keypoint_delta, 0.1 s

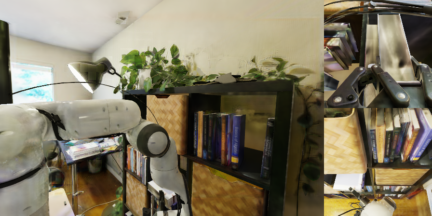R 3 600 765, -7 -2 100, 2 -100 -1, 53. Camera 653, 0 7 100, 100 -2 0

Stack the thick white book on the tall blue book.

R526503529504464498503543500
